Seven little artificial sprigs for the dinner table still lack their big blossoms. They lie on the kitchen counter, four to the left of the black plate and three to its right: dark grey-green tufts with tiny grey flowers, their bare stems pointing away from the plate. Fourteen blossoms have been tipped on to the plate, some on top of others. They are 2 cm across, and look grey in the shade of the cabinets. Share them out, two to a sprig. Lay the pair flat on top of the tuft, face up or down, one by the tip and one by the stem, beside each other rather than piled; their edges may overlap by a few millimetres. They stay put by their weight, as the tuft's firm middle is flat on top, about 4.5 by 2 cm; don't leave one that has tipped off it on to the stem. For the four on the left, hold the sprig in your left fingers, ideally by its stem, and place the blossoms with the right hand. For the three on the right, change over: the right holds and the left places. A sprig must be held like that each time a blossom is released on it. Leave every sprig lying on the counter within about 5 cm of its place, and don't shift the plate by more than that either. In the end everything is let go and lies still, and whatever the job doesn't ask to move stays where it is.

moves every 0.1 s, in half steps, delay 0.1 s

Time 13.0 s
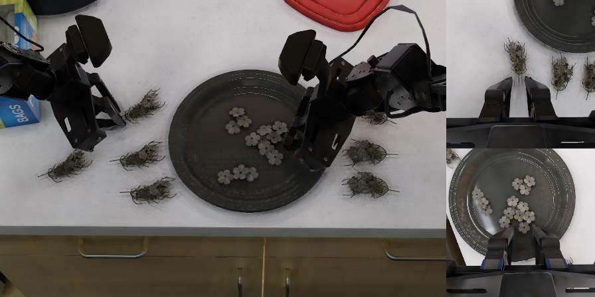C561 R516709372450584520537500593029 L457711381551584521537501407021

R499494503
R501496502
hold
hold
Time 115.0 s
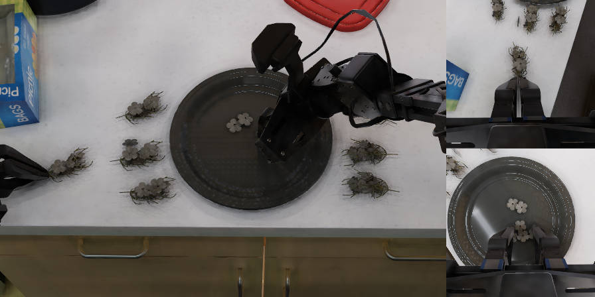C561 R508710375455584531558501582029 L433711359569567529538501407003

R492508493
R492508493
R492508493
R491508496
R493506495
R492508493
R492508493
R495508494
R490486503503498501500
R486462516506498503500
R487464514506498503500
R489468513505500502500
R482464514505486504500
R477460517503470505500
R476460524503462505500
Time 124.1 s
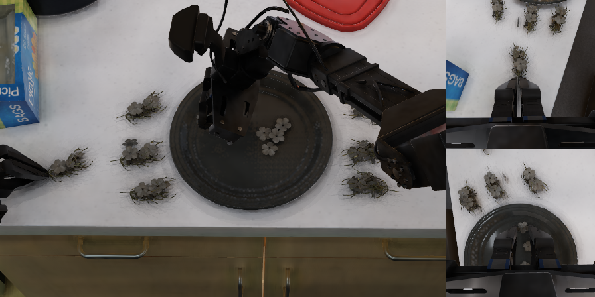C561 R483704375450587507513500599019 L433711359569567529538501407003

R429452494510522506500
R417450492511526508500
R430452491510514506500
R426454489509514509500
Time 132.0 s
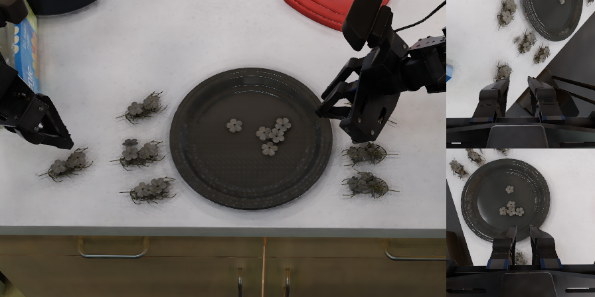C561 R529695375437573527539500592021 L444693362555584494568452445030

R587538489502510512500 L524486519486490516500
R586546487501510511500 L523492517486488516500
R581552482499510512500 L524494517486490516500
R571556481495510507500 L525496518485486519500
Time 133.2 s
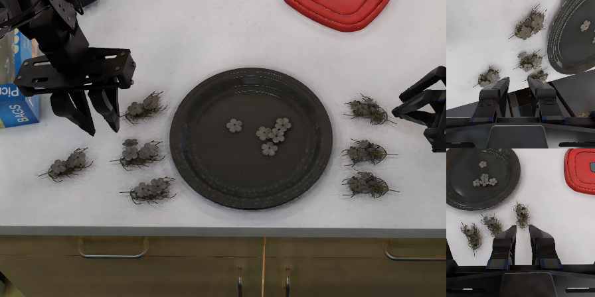C561 R552701377435567537549498587021 L455698368520596480597478494030

R501514488 L522508520498476530500
R500510491 L519510519500474530500
R501508493 L516510518502476526500
R501502497 L512504514503486519500
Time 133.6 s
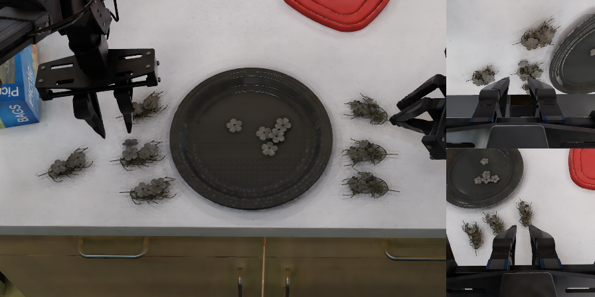C561 R551703376435567536548500587021 L458702369506598479599496512030

L509500513504492512500
L507498514504496507500
L507500514503496505500
L507502514503496505500
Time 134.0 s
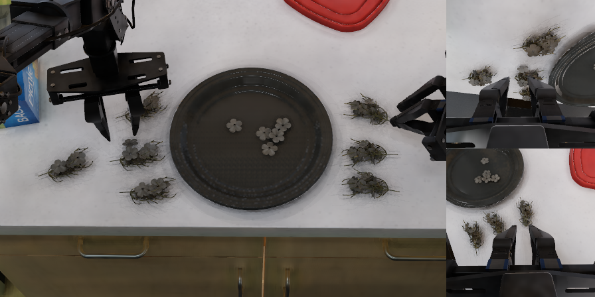C561 R552703376435567536549500587021 L458705370501598479598503517030

L509500513505496504500
L508496511505498504500
L508490511
L506486512
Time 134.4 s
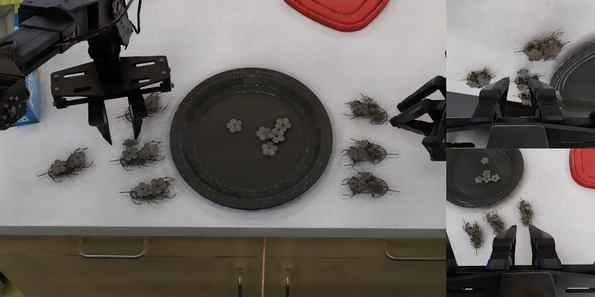C561 R552703376435567536549500587021 L459707370499598478598505520030

L506484512
L508486511
L507486510
L507486510
L505488509
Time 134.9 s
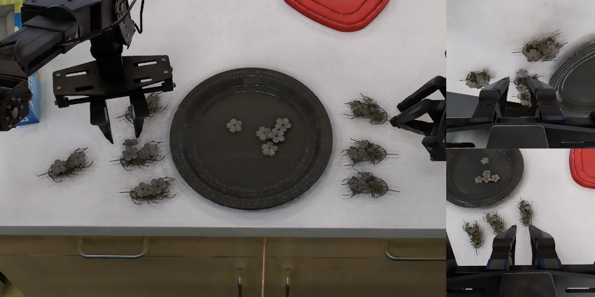C561 R552703376435567536549500587021 L459706370499598479598506519030

L502488508
L501490506
L500492504
L500490504
L500492504
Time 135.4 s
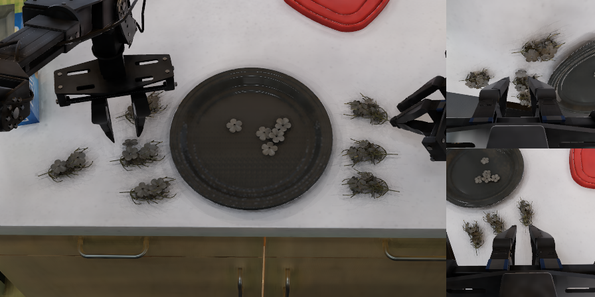C561 R552703376435567536549500587021 L460706371499598479598505519030

L500492504
L499496503
hold
hold
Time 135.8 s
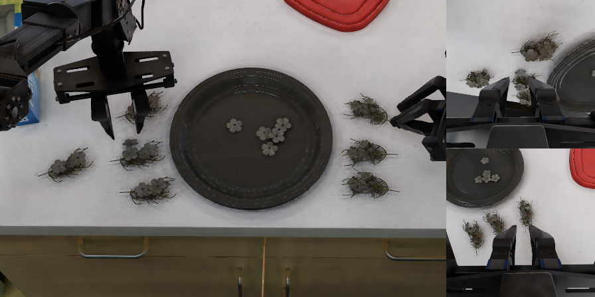C561 R552703376435567536549500587021 L460705371499598480598505519030

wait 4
R500514504 L502508499
R499526507500502500500 L505516497
R499526512 L506520495
R499522512 L504524495
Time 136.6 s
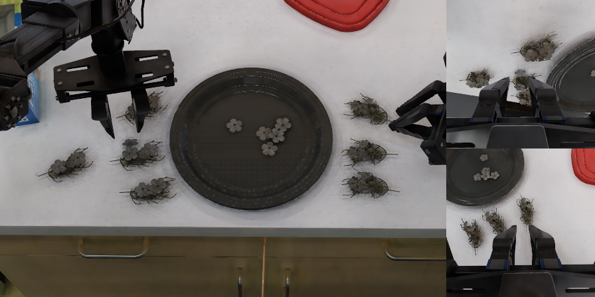C561 R552706375435567536549501587021 L460705372499598481598505519030

R498518510 L503530492
R498518510 L502532490
R498516510502502499500 L500538487
R498508510 L500540487
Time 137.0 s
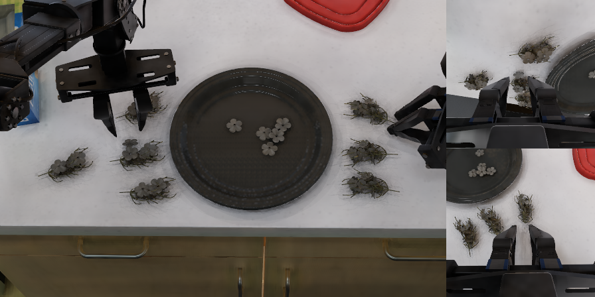C561 R552710376435567536550501587021 L460706372499598482598504519030

R499502507 L502542486
R497498508 L501538488
R498500505 L501534488
R497500506 L500528487
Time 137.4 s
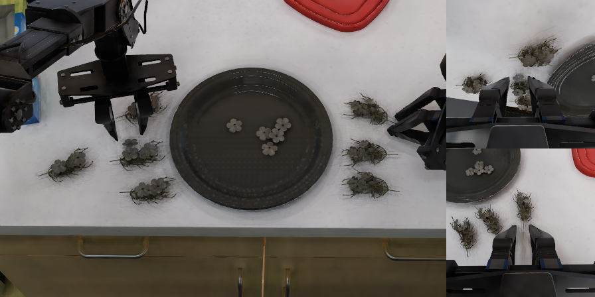C561 R552710376436567537551501586021 L460708372499598482598504519030

R498500505 L500526487
R496498505 L498526488
R497498504 L501520488
R496498502 L501512493
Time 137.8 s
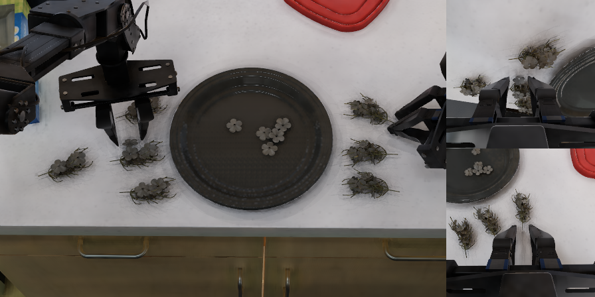C561 R552710377436567537550500586021 L460711371499598481598505519030

L501504497
hold
hold
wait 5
L498500501500500500482
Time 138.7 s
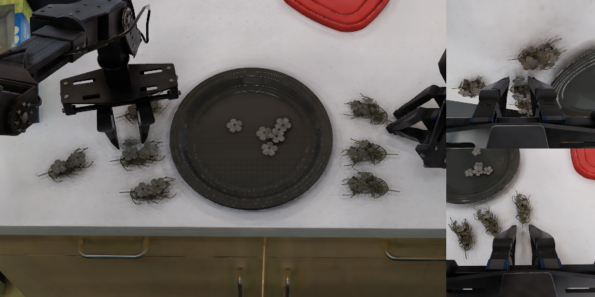C561 R552710377436567537550500586021 L460711371499598480598505519030

L498500501500500500482
L498500501500500500489
L500502500500500500493
L500502500500500500493
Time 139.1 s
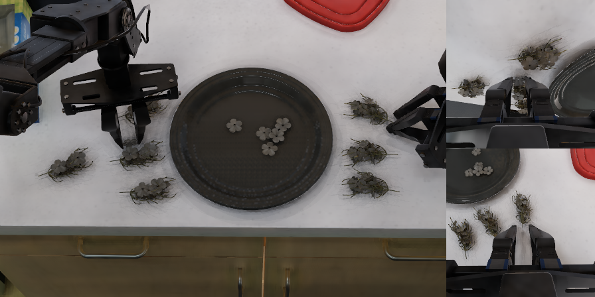C561 R552710377436567537550500586021 L460711371499598480598505519019

L502502499499500498493
L503470519507500496490
L509436538516500496490
L517430536521504505504
L521428527525508514500
L526448511526514525500
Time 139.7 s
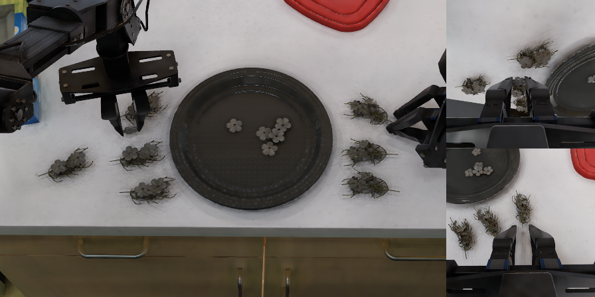C561 R552710377436567537550500586021 L461706374496599488598506519019

L531460504528516528490
L529466503533520528490
L525468505534522527504
L526470507535524524500
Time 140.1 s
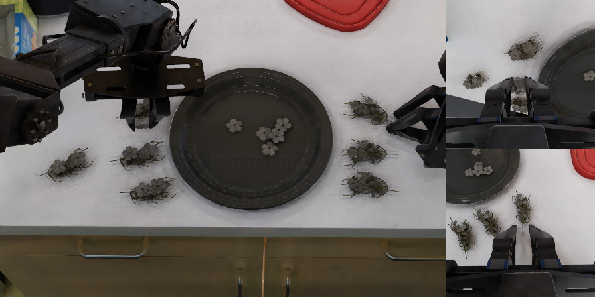C561 R552710377436567537550500586021 L466704373478598505597521512019

L528472506536526522500
L532472506537528519490
L533472503537530515490
L536472504536534508504
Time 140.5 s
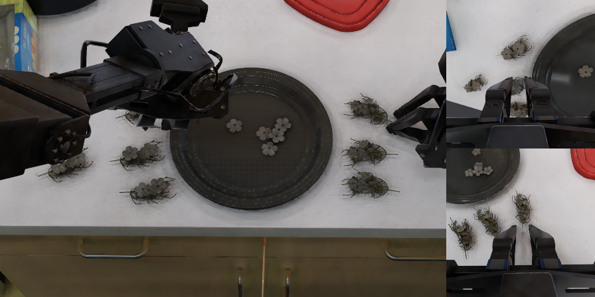C561 R552710377436567537550500586021 L471703373469591528595531504019

L538476503534538505500
L539478502531538499500
L542480498529540494490
L547482496523542488490
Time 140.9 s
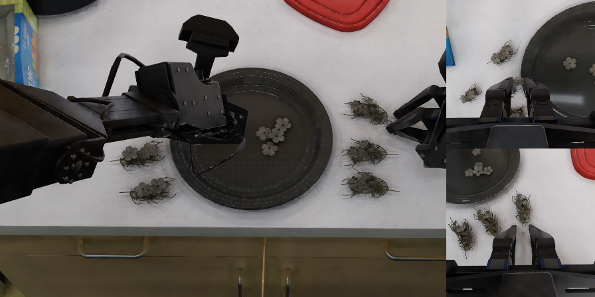C561 R552710377436567537550500586021 L477703372477584550594532491019

L549484495518542484504
L549486495512542480500
L550490492507542478500
L549492490499540476490
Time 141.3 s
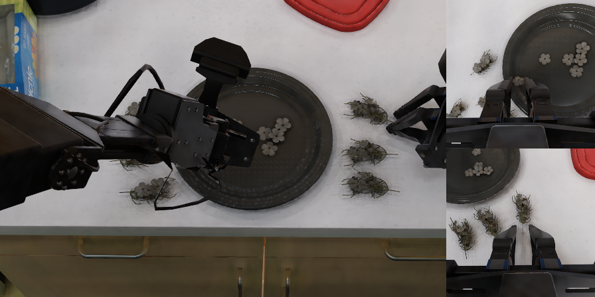C561 R552710377436567537550500586021 L487704370500581559593521470019

L543494491495538478490
L524492499497526486504
L518496500496520493500
L517502498495516496500
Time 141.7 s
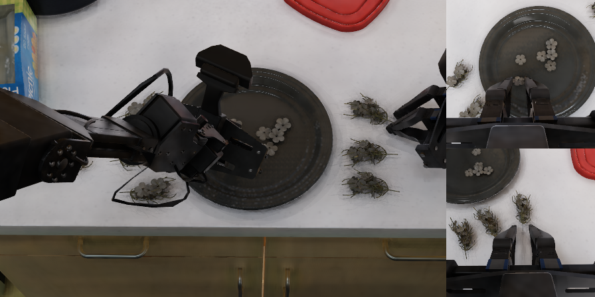C561 R552710377436567537550500586021 L493705368519582554588510454019

L515506499495512496500
L512508501495510496500
L504506503496506497500
L497510504
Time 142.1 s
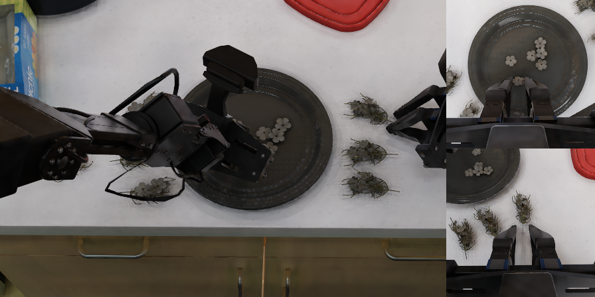C561 R552710377436567537550500586021 L497706367525583549585505448019

L494514505
L492516506
L493516508
L494510505503502501490
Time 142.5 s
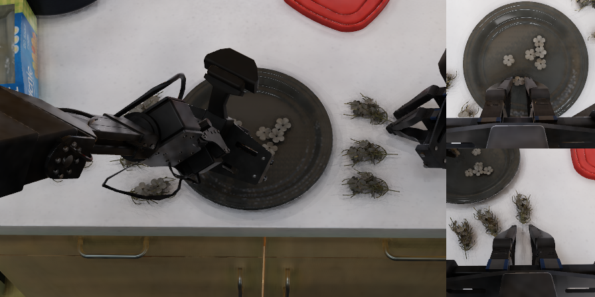C561 R552710377436567537550500586021 L497709367526584548585504448019

L494506505
L494500505504502503504
L493500508
L495500507
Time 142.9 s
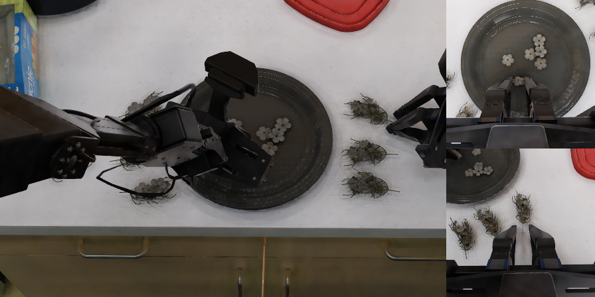C561 R552710377436567537550500586021 L497709368526583549585505447019

L493500504501500502490
L494500505502498499504
L496500505
hold
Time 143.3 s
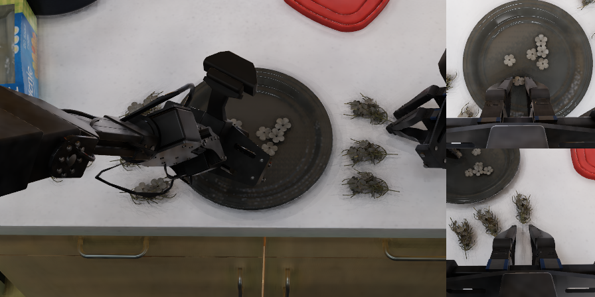C561 R552710377436567537550500586021 L496709368525583550585505448019

L500498500500500500490
hold
L501502497498500501504
hold
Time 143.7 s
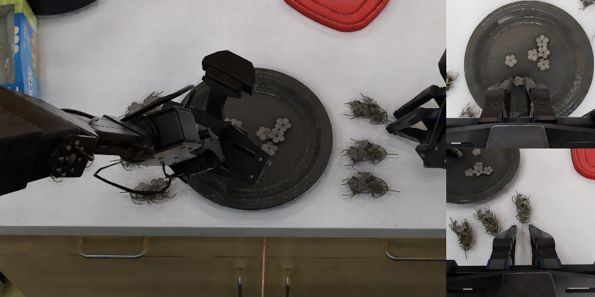C561 R552710377436567537550500586021 L496709368525583550585506447019

hold
hold
hold
hold
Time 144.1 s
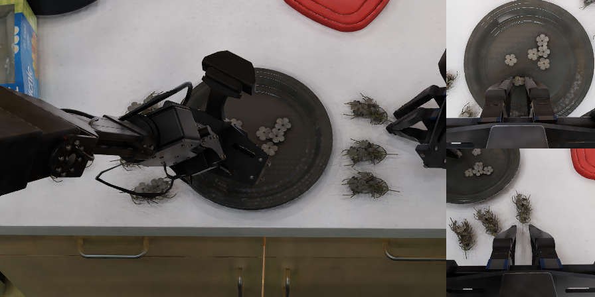C561 R552710377436567537550500586021 L496709368525583549585505448019

hold
L502500499500502500490
L500500500500500500516
L500500500500500500516
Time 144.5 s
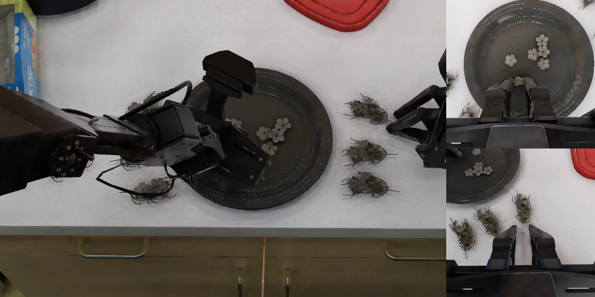C561 R552710377436567537550500586021 L496709368525583549585506447022

L500498500502500499512
hold
hold
hold
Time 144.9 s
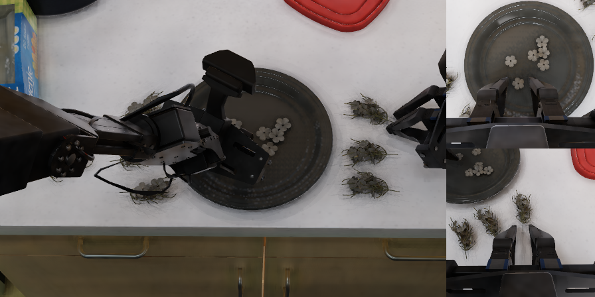C561 R552710377436567537550500586021 L496709369526583550585506447034

hold
hold
hold
hold
